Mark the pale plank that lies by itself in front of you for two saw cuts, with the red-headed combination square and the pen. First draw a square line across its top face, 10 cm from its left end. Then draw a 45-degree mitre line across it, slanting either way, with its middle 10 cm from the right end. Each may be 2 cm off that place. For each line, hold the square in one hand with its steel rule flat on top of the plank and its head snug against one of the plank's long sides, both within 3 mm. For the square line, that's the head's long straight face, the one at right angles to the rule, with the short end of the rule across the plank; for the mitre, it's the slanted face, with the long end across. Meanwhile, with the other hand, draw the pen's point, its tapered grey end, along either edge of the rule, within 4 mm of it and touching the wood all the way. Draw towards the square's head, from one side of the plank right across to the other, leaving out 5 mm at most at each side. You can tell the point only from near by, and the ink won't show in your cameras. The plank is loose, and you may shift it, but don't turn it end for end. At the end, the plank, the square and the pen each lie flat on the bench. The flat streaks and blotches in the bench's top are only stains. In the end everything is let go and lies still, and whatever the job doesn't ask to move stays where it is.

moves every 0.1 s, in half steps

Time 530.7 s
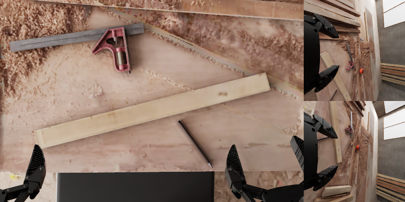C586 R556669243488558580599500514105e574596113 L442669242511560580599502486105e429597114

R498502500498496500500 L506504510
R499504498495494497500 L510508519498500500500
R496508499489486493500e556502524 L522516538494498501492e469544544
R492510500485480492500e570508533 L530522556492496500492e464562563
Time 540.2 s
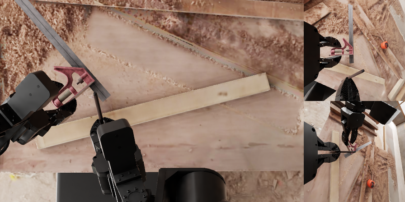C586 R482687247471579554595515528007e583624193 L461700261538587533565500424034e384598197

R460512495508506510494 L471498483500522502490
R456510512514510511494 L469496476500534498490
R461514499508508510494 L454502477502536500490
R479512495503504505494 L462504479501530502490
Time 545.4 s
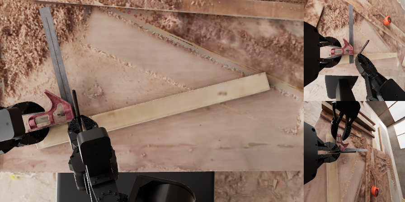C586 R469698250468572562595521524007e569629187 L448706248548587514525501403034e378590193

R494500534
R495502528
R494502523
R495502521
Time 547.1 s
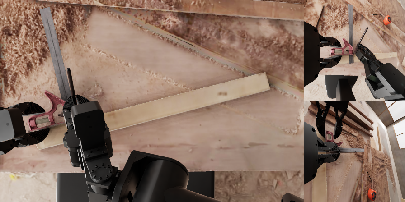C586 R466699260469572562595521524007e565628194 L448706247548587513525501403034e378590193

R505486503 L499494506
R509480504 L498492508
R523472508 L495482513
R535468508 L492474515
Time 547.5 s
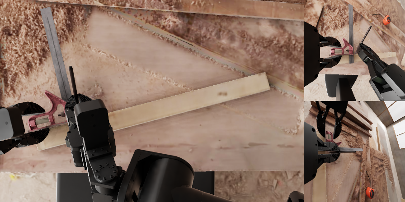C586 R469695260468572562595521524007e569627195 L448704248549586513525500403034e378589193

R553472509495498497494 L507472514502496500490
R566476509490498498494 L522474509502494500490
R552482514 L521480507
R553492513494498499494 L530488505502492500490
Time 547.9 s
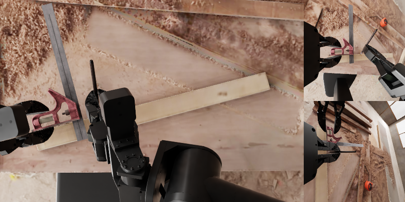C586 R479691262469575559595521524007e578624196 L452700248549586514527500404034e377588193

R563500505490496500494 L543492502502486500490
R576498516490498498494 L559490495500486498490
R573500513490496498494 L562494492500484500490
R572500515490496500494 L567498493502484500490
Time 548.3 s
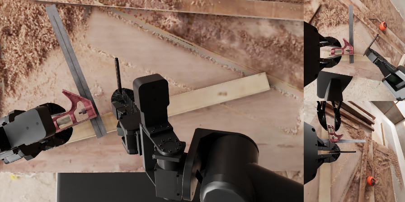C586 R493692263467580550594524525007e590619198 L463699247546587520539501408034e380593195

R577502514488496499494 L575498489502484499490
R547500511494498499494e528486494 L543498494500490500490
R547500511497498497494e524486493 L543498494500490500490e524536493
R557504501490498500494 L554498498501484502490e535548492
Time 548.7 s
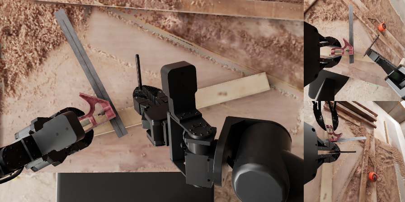C586 R504692264466583543593525525007e597614198 L474700245543587525548502412034e385600195

R580504511488498497494 L579496488500482498490
R549500512494498499494 L545498494500490498490
R549502512494498499494 L540498495500490500490
R558504506490496500494 L552500496501484502490
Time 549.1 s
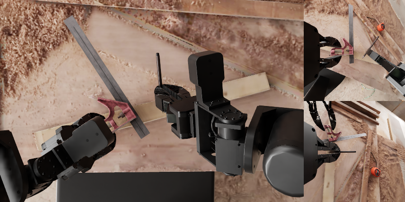C586 R514693265464586537593527526007e603609199 L485699243540587529556502417034e393609194

R582504518489498495494 L577498489500482498490
R551502512495500497494 L541500493500490500490
R549502512494498499494e515486497 L538502495500490500490
R559504504490496500494 L552502498501484502490
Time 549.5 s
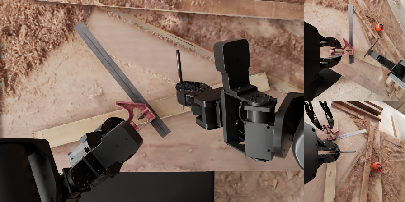C586 R523694266464588531592528526007e607605199 L494699242538587533563502422034e400616193

R583506514488500497494 L575498487499482498490
R549502510492500498494 L541500493500488500490e547532476
R551502512495498497494 L538502495500488500490e550530473
R560504506490496500494 L551504494500484502490
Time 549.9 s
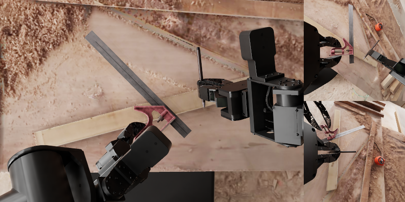C586 R536695267464590524592530526007e611600201 L508699240534586537572502430034e414624188

R582506511488498497494 L571502486500482500490
R579504513488498497494 L564506489500482500490
R577504512488498497494 L560508490500484500490
R579506513489498495494 L556508491500484500490
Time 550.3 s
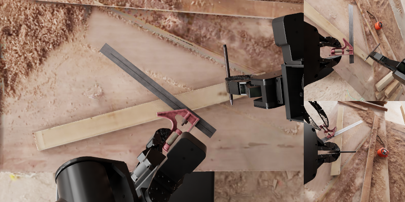C586 R551696269464592515592532525007e613595203 L521700237530586541580501439034e429629183

R579508513488496497494 L550508489500486500490
R579508513488496497494 L544510490500490502490
R571508511490498498494e494496517 L534510494500492502490
R562512509490498498494e490500518 L523508497500494500490
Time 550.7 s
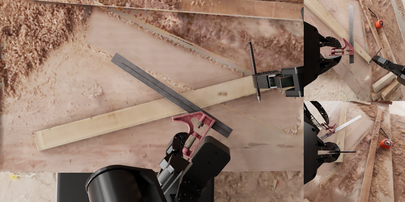C586 R566698271465593506591533525007e613593207 L530701236527586542584501445034e439631181

R554514507490500500494 L513508497500496502490
R550512508492500498494 L506506499501496502490e505500514
R534508506495500497494 L506502501e498498518
R526508502494498499494 L499502504
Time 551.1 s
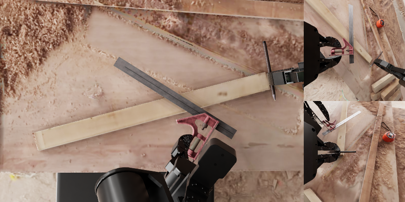C586 R574700272465594501591534524007e611593211 L532702235526586543585501447034e440631182

R524508502 L497500505
R526508502497500497494 L495502503
R518508502 L495502503
R514506501496498499494 L497500503e491498519
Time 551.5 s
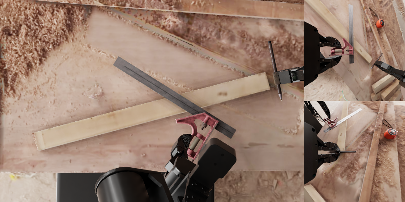C586 R578702272465594499591534524007e610592213 L532702235526586543585501447034e440631182

R512504501 Le491498522
R512504503
R515506499
R516506500498500500494
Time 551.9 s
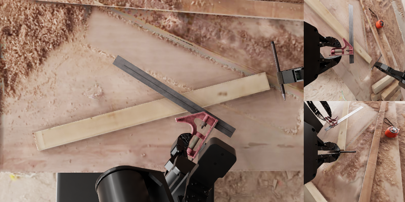C586 R580703272465594497591534524007e609592215 L532702235525586544585502447034e439631185

R510502500
R503500503 Le494498515
Le495498513
hold
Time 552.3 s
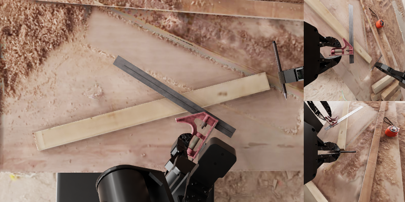C586 R581703273465594497591534524007e608592215 L532702235526586544585502447034e438630186

hold
hold
R502510499
R500522498
R496536499
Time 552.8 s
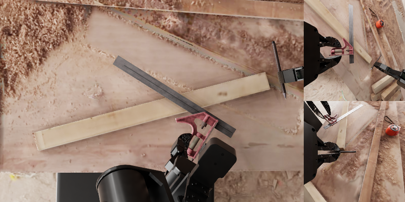C586 R581705273466594497591534524007e607593216 L532702235525586544585502447034e438630186

R495544497
R493536494
R491526494
R485514494
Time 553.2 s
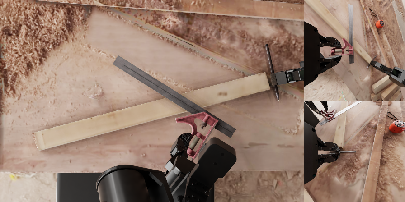C586 R579712272466594497591534524007e603596217 L532702235525586544585502447034e438630186

R481508491
R471502491
R463500489
R456500487
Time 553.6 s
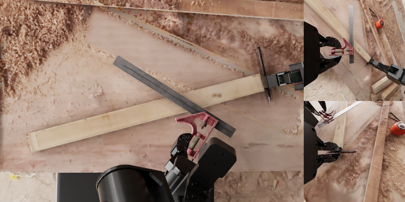C586 R575712271466594497591533524007e603597216 L532702235525586544585502447034e438630186

R456500487
R454500485
R454500485
R456500485
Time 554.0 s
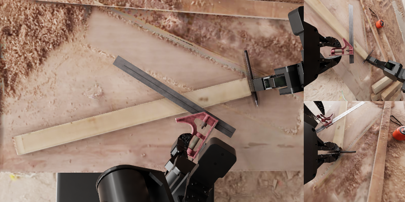C586 R567712269466594497591533524007e603599214 L532702235525586544585502447034e438630186

R458498488
R473498492
R485498494
R493498496
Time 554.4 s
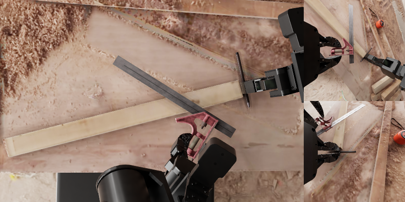C586 R562712268466594497591534524007e603600214 L532702235525586544585502447034e438630186

R500486498
R510474502
R511470505
R507472506e508498492
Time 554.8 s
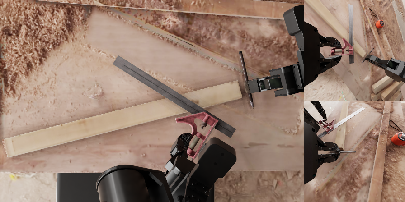C586 R564708268466594497591534524007e605599213 L532702235525586544585502447034e438630186

R502484500e504504493
R498494500
hold
hold
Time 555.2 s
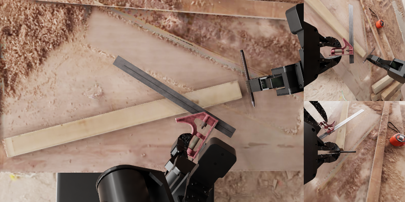C586 R564706268466594497591534524007e605599212 L532702235525586544585502447034e438630186

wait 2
R500492498 L500504500
R500482500 L500508498
R491470502508498502494 L502512499
R483462502515494506494 L504516499
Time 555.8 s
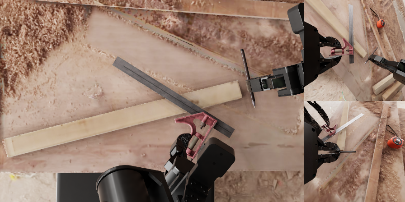C586 R562702268465594500590534526007e608598210 L532704235525586544585502447034e438630186

R471466501522490511494 L504514501499502498490
R461474501528490513494 L503510503e495496519
R456482496532488514494 L498506510e495496521
R454484493531486516494 L497504512
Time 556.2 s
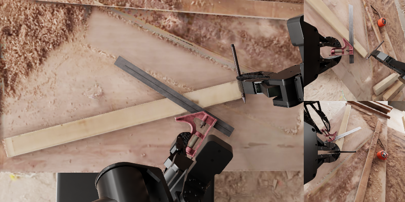C586 R554696270456588516584535540007e615595200 L532706236526586543585501447034e438630189

R453486491531486516494 L498502510
R452486493531488516494 L501502506
R451490488529488515494 L501500506
R453490491532488514494 L499500504
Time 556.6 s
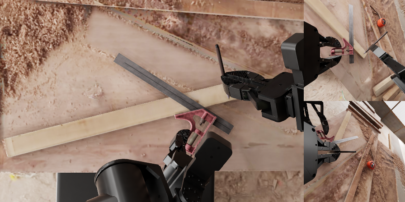C586 R546693270446578530578533554007e618594193 L532706237526586543584501447034e438630190

R453492491531486516494 Le496496516
R453492489529486515494 Le496496518
R457494492529488515494
R452494493529488515494e480534471
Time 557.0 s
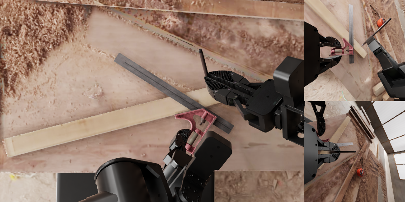C586 R535689270433561542567525570007e617598187 L532706237527586543584500446034e437629192

R457502492529490515494e474542473
R460504495527492515494
R477508494515494508494
R481510495509496504494
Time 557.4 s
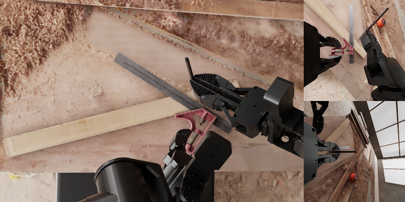C586 R529690269426548547561518577007e613605183 L532706237527586543584500447034e437629192

R482508500511496505494 Le498496516
R484510496507496504494 Le498496518
R491512496
R490510498
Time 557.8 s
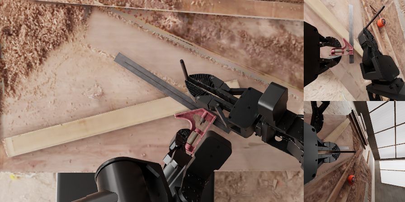C586 R526692269425545548560516579007e610608183 L532706238527586543584500446034e437629193

R490508498
R492508498
R492510498
R492508498
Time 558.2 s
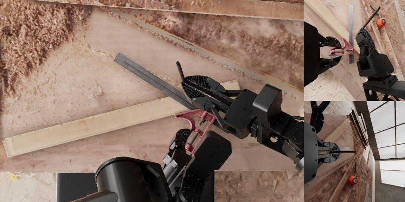C586 R525693269425545548560516579007e608609183 L532706238527586543584501447034e436629194

R494506501
R496504501 Le499496514
Le499496514
hold
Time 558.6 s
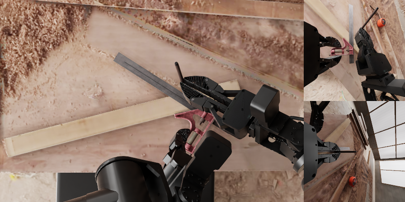C586 R524694269425545548560516579007e607610183 L531706238527586543584501446034e436628195

hold
hold
R498504501
R497508503
R498508501
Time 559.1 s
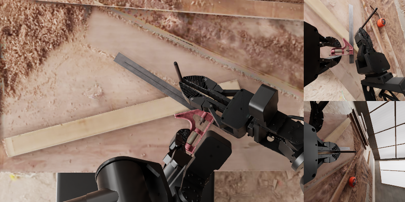C586 R524695269425545548559516579007e607611184 L532706238527586543584500447034e436628195

R500506500
R500504498
R499504498
hold
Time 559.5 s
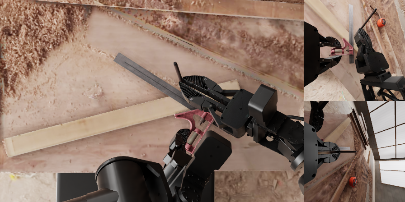C586 R524696269425545548559515579007e606611184 L532706238527586543584500447034e436628196

hold
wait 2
R504502493
R507502487
R511502486
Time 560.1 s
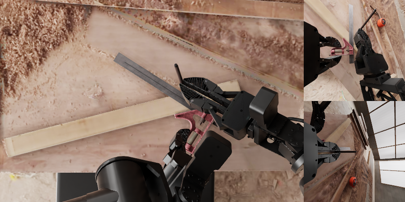C586 R524696268425545548559515579007e607611183 L532706238527586543585500447034e436628196

R515504487
R517504488
R518502486
R518502486
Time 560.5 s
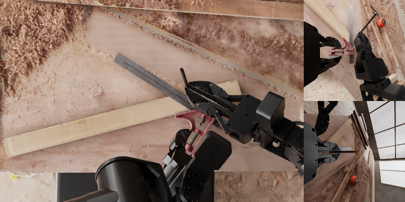C586 R527696266425545548559515579007e608610182 L532706237527586543584500447034e436628196

R518502486
R517504488
R517504488
R517502488
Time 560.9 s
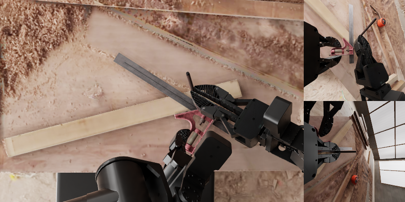C586 R530696264424544548559515579007e610608180 L532706237527586543584500446034e436628196

R517502488
R513504491
R513504491
R513502489
